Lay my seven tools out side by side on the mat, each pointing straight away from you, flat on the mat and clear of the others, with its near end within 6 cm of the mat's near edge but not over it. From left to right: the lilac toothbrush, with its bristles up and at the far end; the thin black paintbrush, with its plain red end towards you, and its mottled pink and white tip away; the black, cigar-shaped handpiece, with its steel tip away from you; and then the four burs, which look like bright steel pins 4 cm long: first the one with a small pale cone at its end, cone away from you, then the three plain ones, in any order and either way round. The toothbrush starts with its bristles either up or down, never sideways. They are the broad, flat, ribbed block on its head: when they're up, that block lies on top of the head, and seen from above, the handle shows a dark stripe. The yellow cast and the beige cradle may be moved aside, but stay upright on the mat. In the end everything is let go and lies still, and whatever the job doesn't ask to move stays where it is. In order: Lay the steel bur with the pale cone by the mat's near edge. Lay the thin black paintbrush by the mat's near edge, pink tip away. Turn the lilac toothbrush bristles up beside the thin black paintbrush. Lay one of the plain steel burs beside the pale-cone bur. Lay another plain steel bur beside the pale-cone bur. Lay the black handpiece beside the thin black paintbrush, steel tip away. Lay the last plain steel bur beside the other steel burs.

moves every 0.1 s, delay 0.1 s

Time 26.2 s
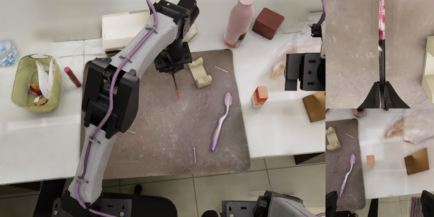C570 R574644321502589546600499497090 L502706354499600497598502521004

L501487501503502499496
L501488501503502499496
L500488501503502499496
L500488501503502499496
L500489501503501499496
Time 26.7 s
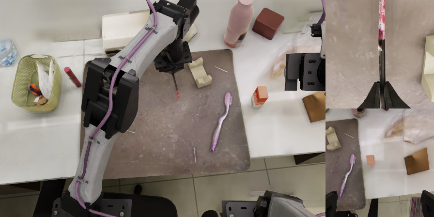C570 R574644321502589546600499497090 L502705354499600498598501521004

L500490501
L501491501
L501491500
L501491500
L500491501
L500491501
L498489493502502500496
L497486484502503500496
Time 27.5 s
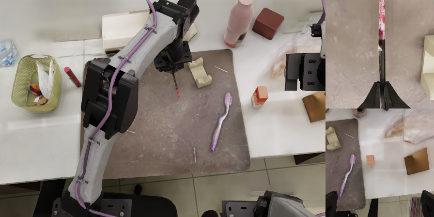C570 R574644321502589546600499497090 L502705354499600498598501521004

L493485462502506499496
L492484447503508499496
L491487435505510498496
L493490435506511497496
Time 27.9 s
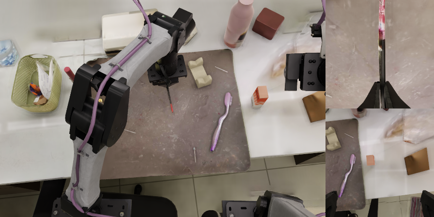C570 R574644321502589546600499497090 L497702339497600494598504517004

L493497435506511496496
L493501437506511497496
L495520451505509497496
L498537464505507497496
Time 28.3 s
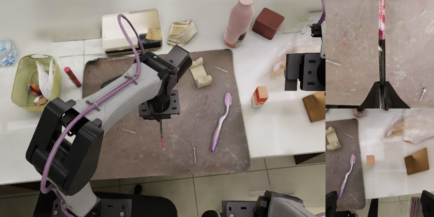C570 R574644321502589546600499497090 L492701314497600496600503505004

L501544486504503497496
L504541499505501497496
L509529509506500496496
L508525508504500497496
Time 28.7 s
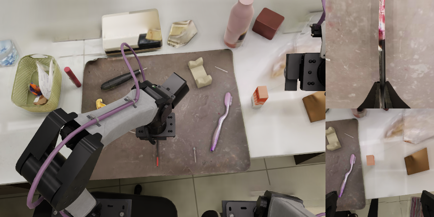C570 R574644321502589546600499497090 L491712307498600497600502501004

L505520504
L503517501
L501513499
L499510498
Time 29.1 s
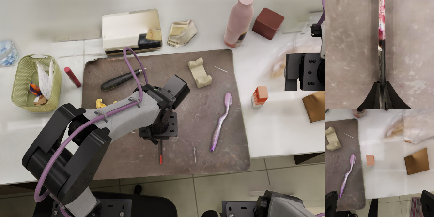C570 R574644321502589546600499497090 L492717309501600500600499501004

L499509497
L498508496
L498508496
L498508495
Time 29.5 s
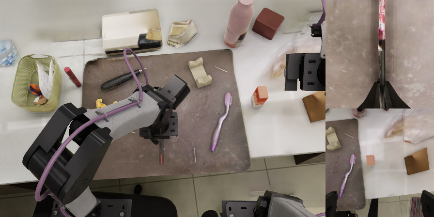C570 R574644321502589546600499497090 L493717309502600501600498501004

L498508495
L498508495
L498508495
L498508495
L498507496
L499504498
L499503499
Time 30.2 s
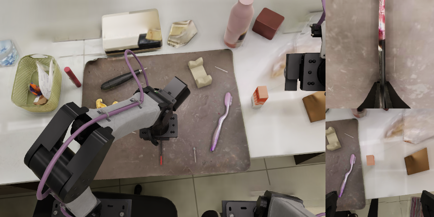C570 R574644321502589546600499497090 L492718308501600500600499501004

L499503499
L499503499
L499503499
L499503499
L499503499
L499503499
R496506499498501501460 L499501499500500501514
R491512499497502501460 L499498499
R480529497492504502467 L499498499500500501512
R470543496488507503488 L494498498
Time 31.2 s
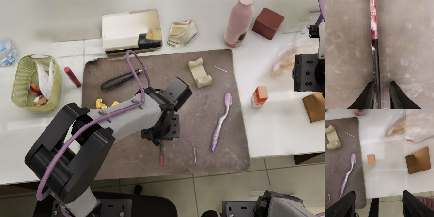C570 R572646321501590543600500497048 L494718308502600501600498500016

R461556494485511504493 L494492498
R457563494483515504500 L493486498
R455569495482517503500 L494466498
R455571497481519503500 L493447498
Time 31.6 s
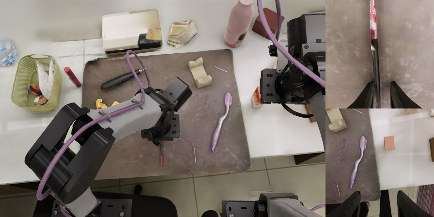C570 R558664318499597526600502494039 L493718308501600500600499500017

R456572498482520502500 L488426502502498501500
R456571498483520501500 L480414503504497500500
R465574499487517500500 L454425497505494502500
R473576499491515500500 L433440492505492504500
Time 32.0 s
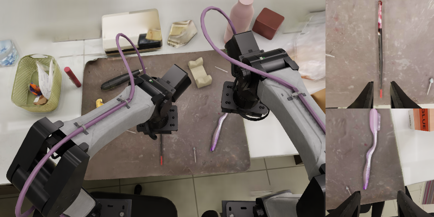C570 R543688316501600504598500481039 L491700309502600503600498503017

R486561500495511501500 L419454488505491505500
R492545503499508502500 L416462485505492506500
R494522506502505502500 L419466486506494505500
R496510504502503502500 L421466487507495505500
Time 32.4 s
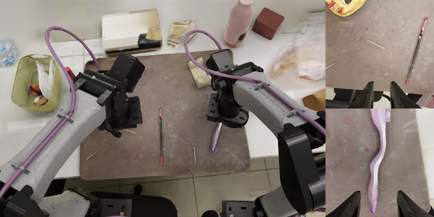C570 R539707316502600497596498472039 L468686309499599510598499518017

R498505500 L423466487507496504500
R500505496 L424466487507497504500
R501505493497501499500 L429467488507499504500
R501505492496501499500 L434465491509500503500
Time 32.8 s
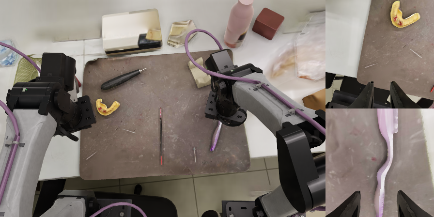C570 R537708318500600502596501471039 L442678306494599516594501533017

R502505491496501499500 L452467496509503502500
R502505491496501499500 L468471498509506501500
R502505491496501499500 L488478500507508501500
R502505491496501499500 L497483501506508500500
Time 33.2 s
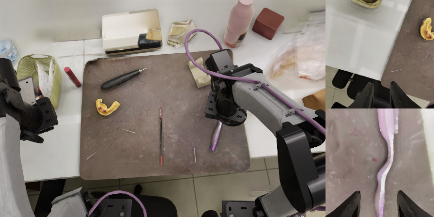C570 R537708318500600502596501471039 L424672303491598519592501539017

R502505491496501499500 L502486502505506500500
R501504492496501499500 L501485502505504501500
R501503494497500499500 L501485502505502501500
R501502495 L500485502505502501500
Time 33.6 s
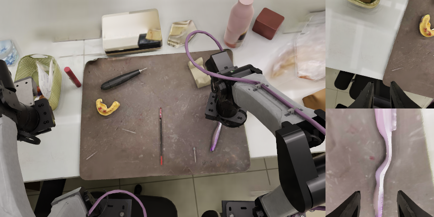C570 R538709318500600501595500470039 L424672303492598520594501535017

R501501496 L500485503505502501500
R500501496 L500485503505502501500
R500500496 L500486503505502501500
R500500496 L500486503505502501500
R500500496 L500486503505501501500
R500500496 L500486502505501501500
R500500496 L500486502505501501500
R501500497 L500486502505501501500
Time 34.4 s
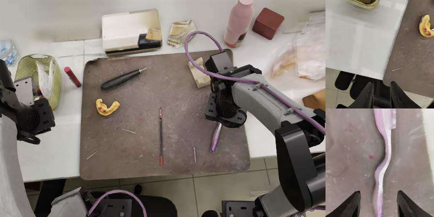C570 R538709317500600500595500470039 L424672303492598520594501534017

R501500498 L500486502505501501500
L500486502505501501500
L500488502505501501500
L501491501504501500500
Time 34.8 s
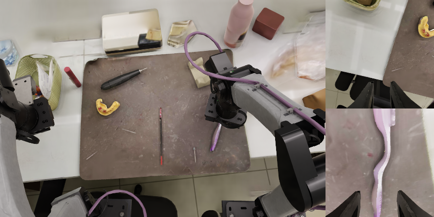C570 R538709316501600499596499470039 L424671303492597521594500534017

L501495500
L500497500
L500498500
L500498500
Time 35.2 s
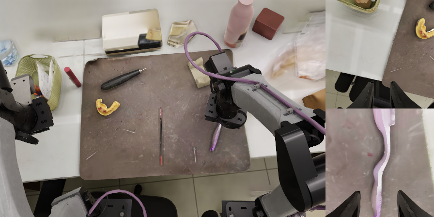C570 R538709316501600499596499470039 L424669304492597523594500533017

L500498501
L500498501
L500498501
R499503500 L500498500
R499506499500502500500 L500498501
R499508499 L500498500
R498510500 L500498500
R496510502501502501500 L500498500
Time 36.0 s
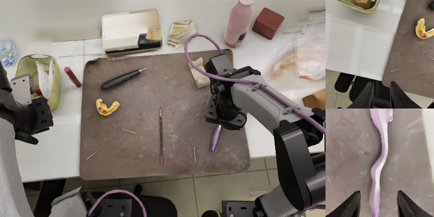C570 R538710315501600497595498470039 L424669304492597523594499533017

R496509503502502501500 L500498500
R496509504502502501500 L500498500
R496509504502502501500 L500498500
R496509504
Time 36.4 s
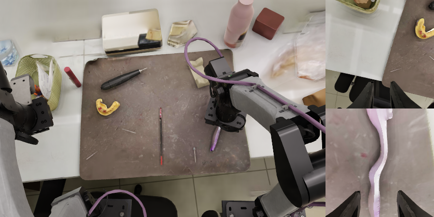C570 R538713315501600497595498468039 L424669304492597524594499533017

R496509503
R496509503
R496508504
R496509504
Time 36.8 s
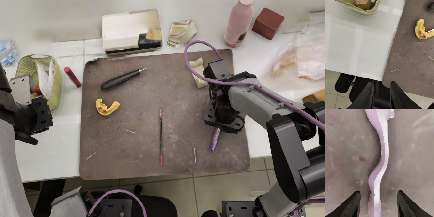C570 R538716314501600497595498468039 L424669304492597524594499533017

R496509504
R497509503
R497509504
R500500500500500500500
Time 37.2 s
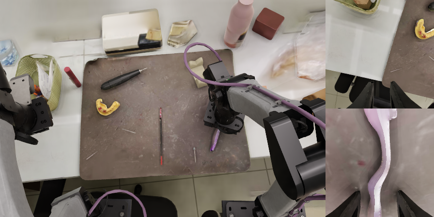C570 R538718315501600497595498467039 L424669304492597524594499533017

R500500500
R500499500
R500498501
R500497501
R500496501
R500496501
R500497501500500500462
R500497501500500500462
R500497502501500500483
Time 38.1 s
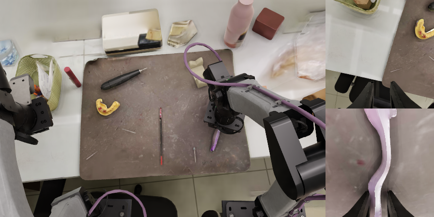C570 R538718314501600496595497467017 L424669304492597524594499533017

R499497502501500500485
R499497502501500500485
R500497502501500500485
R500490502
R499483503
R499467504502500501490
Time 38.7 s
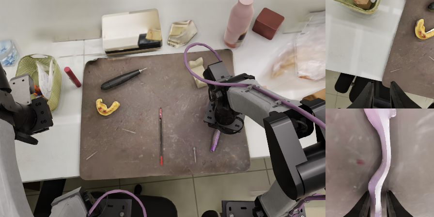C570 R538717314502600496595497467016 L424669304492597524594499533017

R498452507504501501490
R497451509505501502490
R497458507504501501490
R500476501
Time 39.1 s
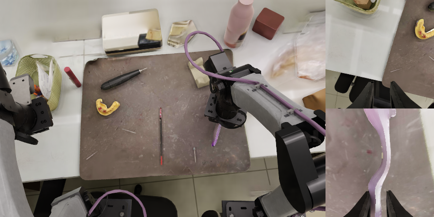C570 R537707316501600498595499467016 L424669304492597524594499533017

R501486499
R500490501
R499490504
R498490506504501501490
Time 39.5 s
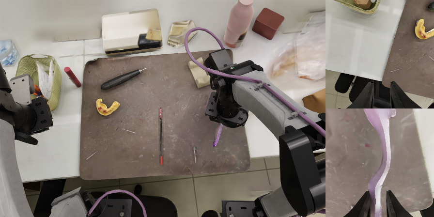C570 R538704314502600495594497467016 L424669304492597524594499533017

R498490507504501501490
R498490507504500501490
R497490507504500501490
R497490507504500502490
R497490507504500502490
R497490507504500502490
R497490507504500501490
R498490507504500501490
R498491507504500501490
R498492506504500501490
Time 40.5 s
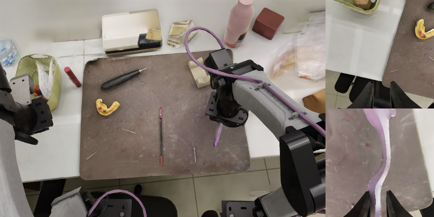C570 R538704315502600496594497467016 L424669304492597524594499533017

R498492506504500501490
R498492506503500501490
R498493506503500501490
R498493506503500501490
R498493505503500501490
R498493505503500501490
R498493505503500501490
R498493505503500501490
R498493505503500501490
R499494505503500501490
R499496504
R500498502
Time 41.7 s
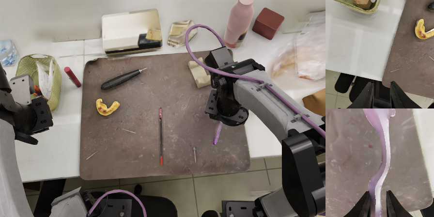C570 R537702316501600498594499467016 L424669304492597524594499533017

R498491503501501501490 L502501507502500499528
R497483505502501503490 L505502513505500498528
R482477523510503516490 L514504530511501494515
R468475538517505529490 L521506545517502490500
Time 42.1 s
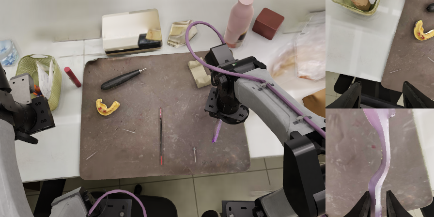C570 R536699317499600500594501467016 L425668305493596527594498533044

R458473551525504540490 L531508555520504486500
R453470561530503546490 L536508559522504483500
R453460559534497548490 L543504560523505480500
R453448556537492549490 L547500559524506478500
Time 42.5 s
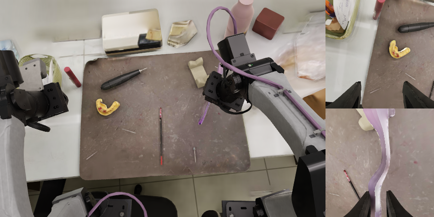C570 R527692329466592521586539466016 L434670318506590543595482526044

R455432542540484548490 L552495555523508476500
R456420529542478546490 L555492551522509475500
R459414506544470542490 L560488544521512474500
R462412487545465539490 L564485538520514473500
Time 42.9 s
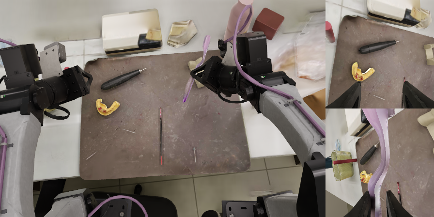C570 R516678340429558540561579493016 L449670332528576559590458512044

R471418466545461533490 L566481529519517471500
R478423452546459528490 L568478522519519470500
R485438447543462521490 L567473510519524469500
R489451445539465516490 L566468501521529467500
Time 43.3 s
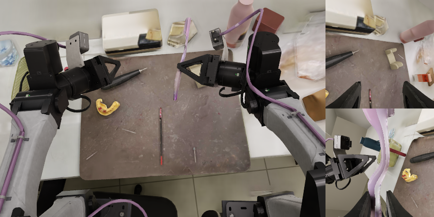C570 R507658333405517527527588539016 L468666340555555562576436490044

R490468458529474510490 L560465486521534468500
R489480469521482506490 L556464472521538469500
R493489482514490503490 L548467459521540474500
R495495488509494502490 L541471450520541478500
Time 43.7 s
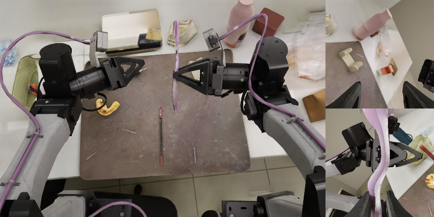C570 R504648323400502507506577563016 L485660336584525548546421460044

R498498493507497501490 L531479447518538484500
R499499495506498501490 L524485446516536488500
R499500495505498501490 L523491452514530493500
R499500495505498501490 L524496458511525495500
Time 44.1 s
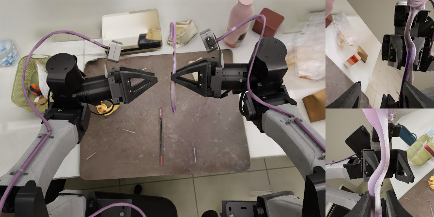C570 R503647322400502504504576565016 L494654323598504519515423438044

R499500495505498501490 L526499470508517497500
R499501496504499501490 L525503479505511498500
R499501496504499501490 L521503489503506499500
R499501496504499501490 L518504494
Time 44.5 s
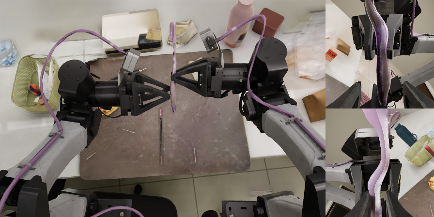C570 R503646322400501504503575566016 L502652314600500500500428431044

R499502496503499501490 L513505499
R499502496503499501490 L510505501
R499502496503499500490 L506504502
R499502496503499500490 L504504502
